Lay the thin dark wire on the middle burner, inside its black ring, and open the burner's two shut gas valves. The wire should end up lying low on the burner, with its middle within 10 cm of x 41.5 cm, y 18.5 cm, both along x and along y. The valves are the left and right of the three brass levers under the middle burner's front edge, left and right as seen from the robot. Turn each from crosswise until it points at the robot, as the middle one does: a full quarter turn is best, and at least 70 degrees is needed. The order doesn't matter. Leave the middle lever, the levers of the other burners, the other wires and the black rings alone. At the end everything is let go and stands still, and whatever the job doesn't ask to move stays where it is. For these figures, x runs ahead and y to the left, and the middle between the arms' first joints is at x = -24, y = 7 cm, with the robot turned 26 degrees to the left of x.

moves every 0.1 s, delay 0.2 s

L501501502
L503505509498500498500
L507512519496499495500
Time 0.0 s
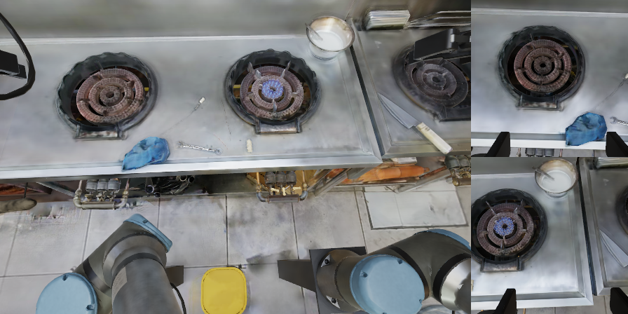C567 R593585336499587550600500502088 L404587326497587548600499508087

L513520530494499493500
L521527539493498492500
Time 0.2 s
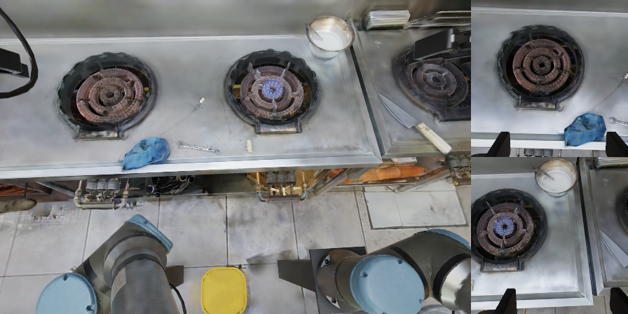C567 R593585336499587550600500502088 L405588328499588547600497508087

L530535546491498492500
L541544551489498492500
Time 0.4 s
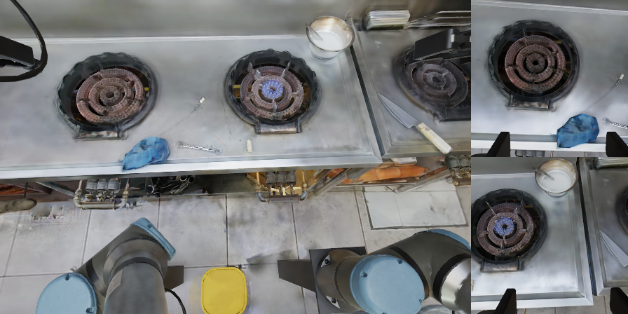C567 R593585336499587550600500502088 L408592334503590544599493509087

L553553554487498493500
L567561553486497495500
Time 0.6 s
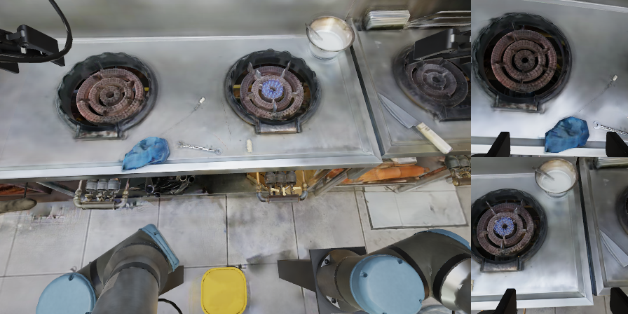C567 R593585336499587550600500502088 L414599342507592538599488511087

L579568549486497497500
L589575540486497500500
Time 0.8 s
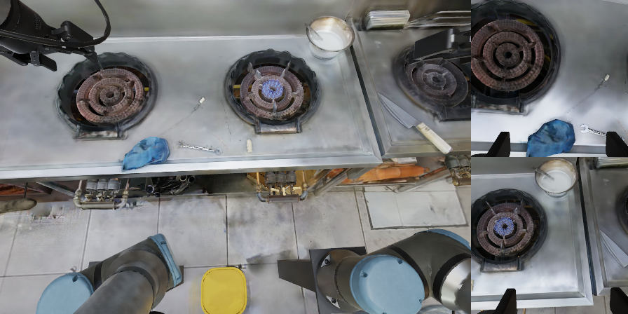C567 R593585336499587550600500502088 L424609352511595530598485514087

L595579530487497502500
L599580518488497504500
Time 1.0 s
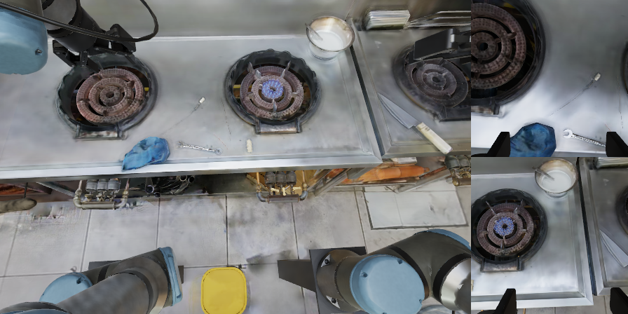C567 R593585336499587550600500502088 L439622361512597521597485517087

L598578507490498504500
L592575497491498505500
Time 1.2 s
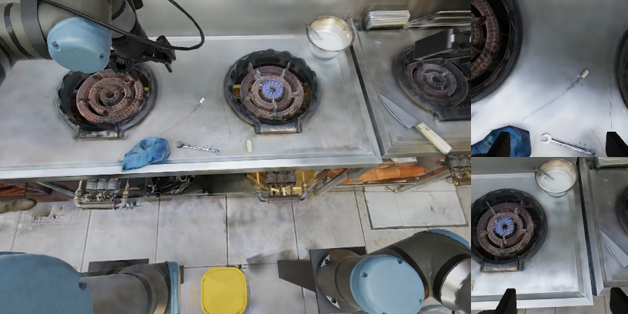C567 R593585336499587550600500502088 L457637366510599513597488520087

L581568489493498506500
L566557486495498506500
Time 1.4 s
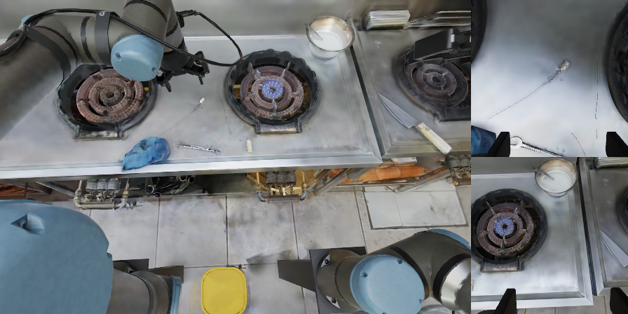C567 R593585336499587550600500502088 L474651367507600507597492522087

L549542486497499504500
L530526491
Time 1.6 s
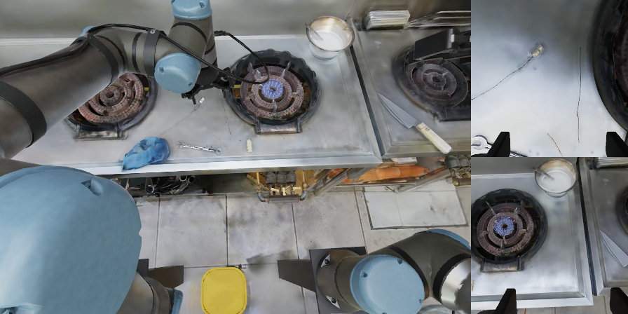C567 R593585336499587550600500502088 L489664365503600502597497524087

L513511496
L503503500
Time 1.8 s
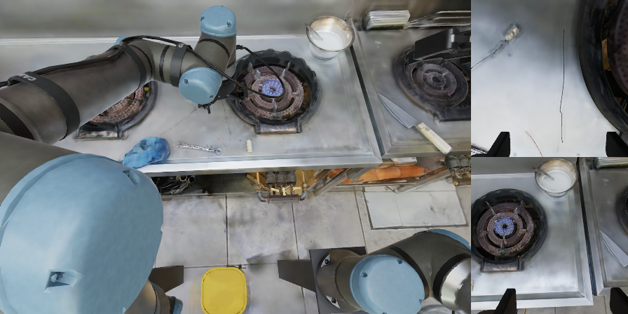C567 R593585336499587550600500502088 L497671362500600501597499525087

hold
hold
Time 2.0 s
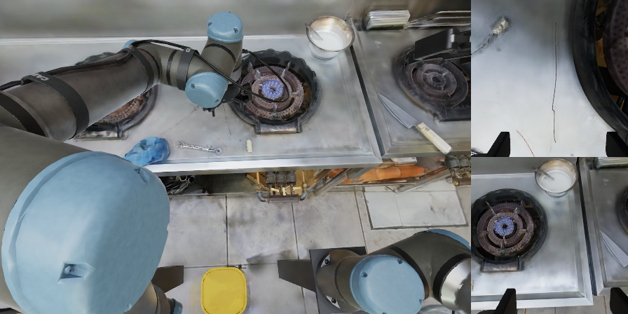C567 R593585336499587550600500502088 L499672362500600501597500525087

hold
L501503496500500501460
L501506492500500501460
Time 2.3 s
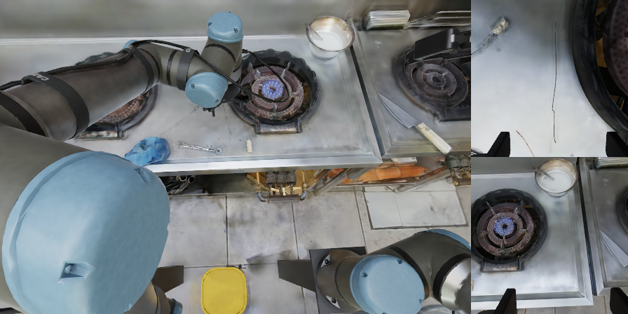C567 R593585336499587550600500502088 L499672362500600501597500525087

L502509490500500501460
L502509490500500500460
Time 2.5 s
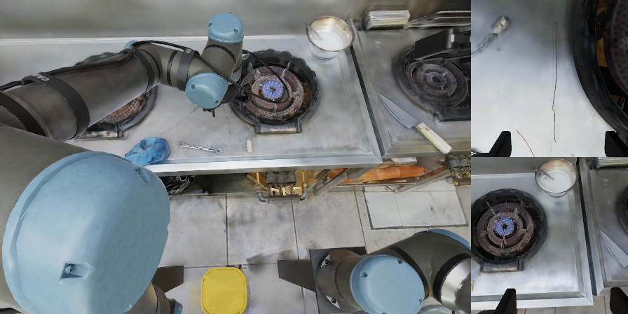C567 R593585336499587550600500502088 L499673361500600501597500525077

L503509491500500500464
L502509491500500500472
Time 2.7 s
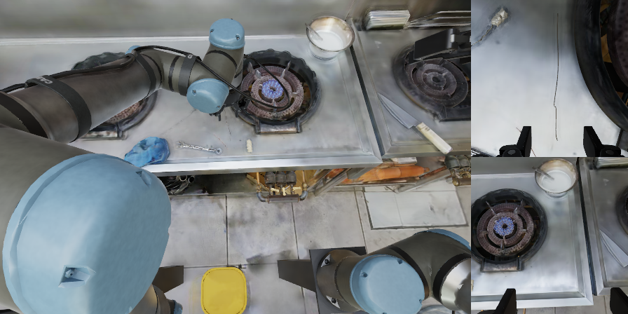C567 R593585336499587550600500502088 L500675359499600500597501525048

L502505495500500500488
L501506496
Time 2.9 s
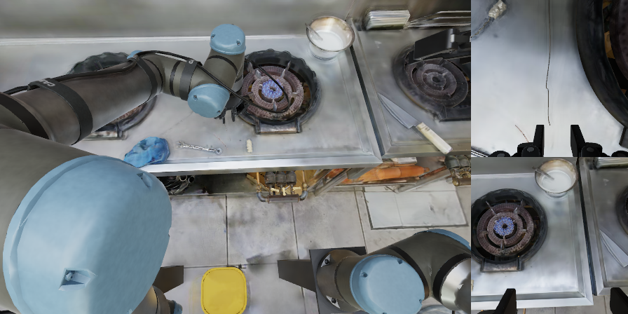C567 R593585336499587550600500502088 L500677358499600500597501525022

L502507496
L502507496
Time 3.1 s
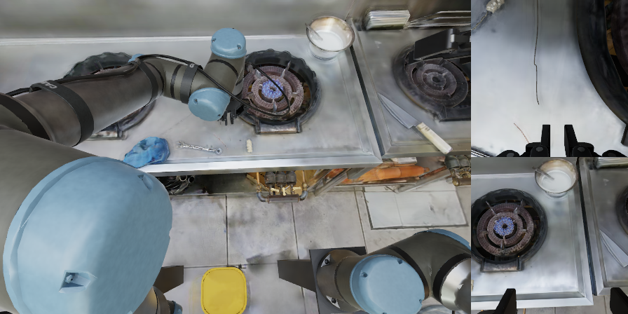C567 R593585336499587550600500502088 L500678357499600500597501525016

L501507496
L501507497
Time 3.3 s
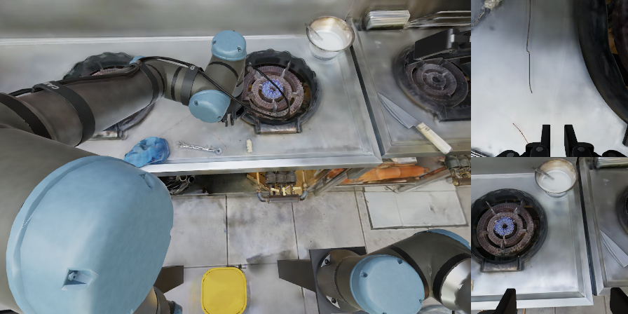C567 R593585336499587550600500502088 L501679356499600500597501525016

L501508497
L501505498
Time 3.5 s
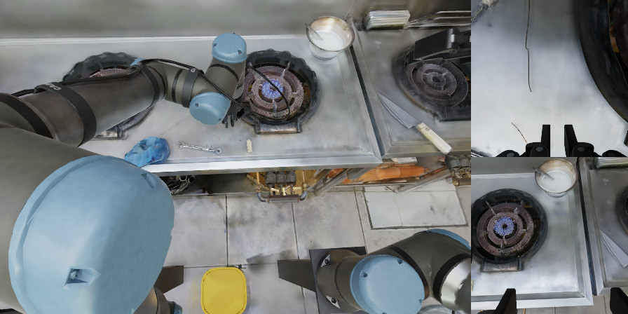C567 R593585336499587550600500502088 L501680355499600500597501525016

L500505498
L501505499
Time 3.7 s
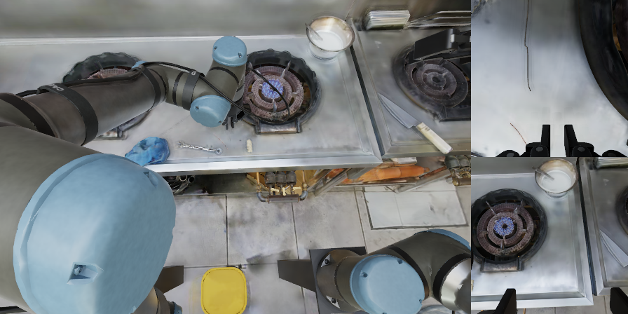C567 R593585336499587550600500502088 L501682355499600500597501525016

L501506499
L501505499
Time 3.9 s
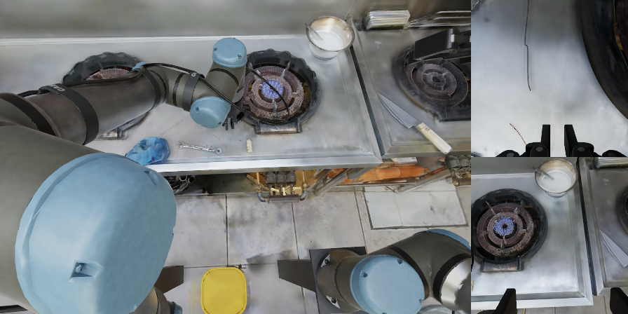C567 R593585336499587550600500502088 L501683355499600500597501525016

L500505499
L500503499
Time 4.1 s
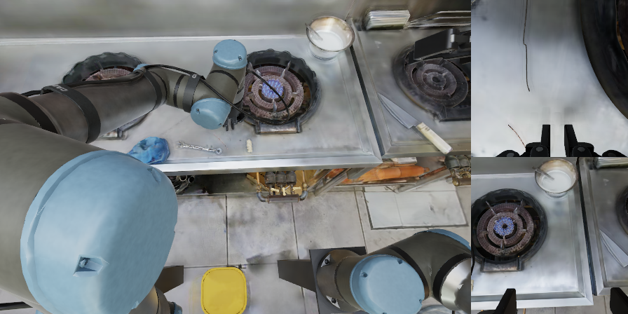C567 R593585336499587550600500502088 L501684354499600500597501525016

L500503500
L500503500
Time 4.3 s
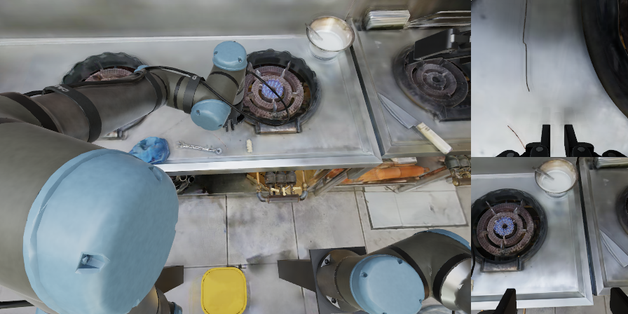C567 R593585336499587550600500502088 L501684354499600500597501525016

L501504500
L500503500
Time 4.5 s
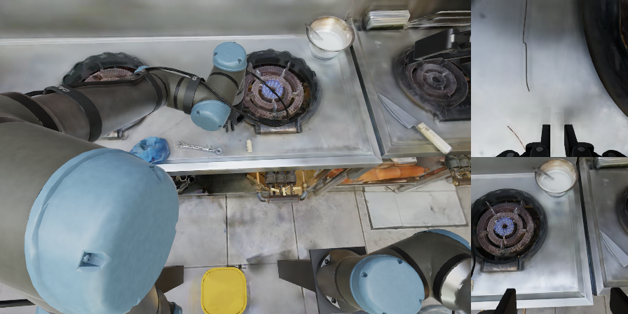C567 R593585336499587550600500502088 L501685354499600500597501525016

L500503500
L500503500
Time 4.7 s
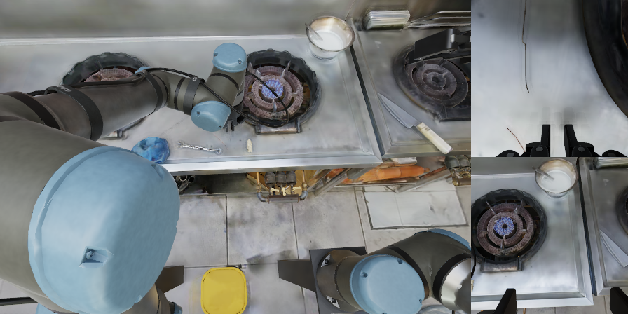C567 R593585336499587550600500502088 L501686354499600500597501525016

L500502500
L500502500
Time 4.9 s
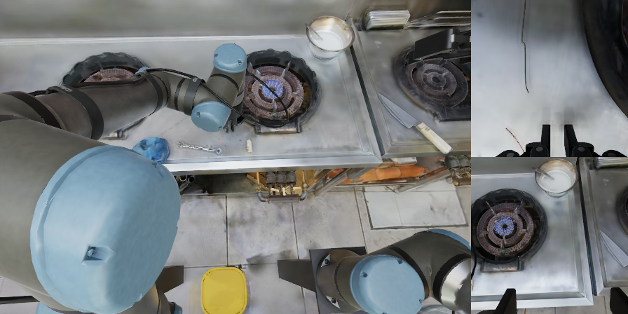C567 R593585336499587550600500502088 L501686354499600500597501525016

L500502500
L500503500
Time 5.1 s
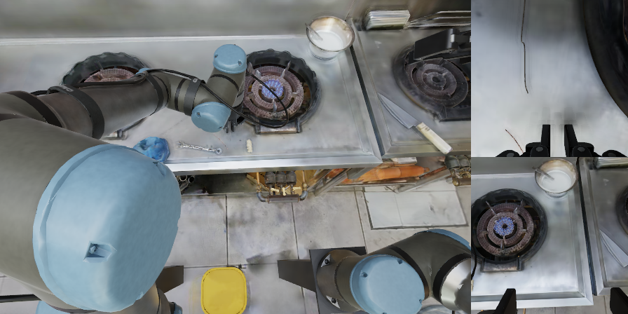C567 R593585336499587550600500502088 L501687354499600500597501525016

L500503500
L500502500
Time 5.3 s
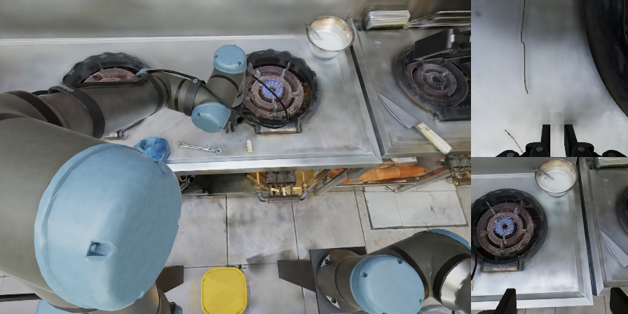C567 R593585336499587550600500502088 L501687354499600500597501525016

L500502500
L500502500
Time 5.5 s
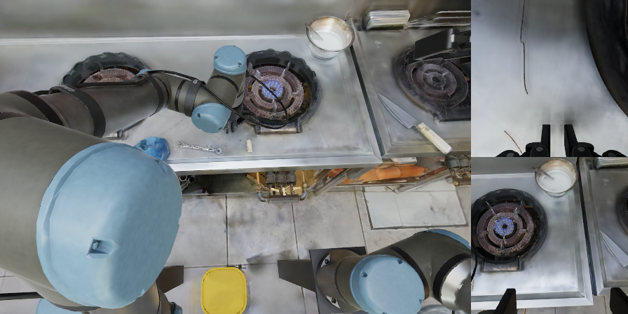C567 R593585336499587550600500502088 L501687354499600500597501525016

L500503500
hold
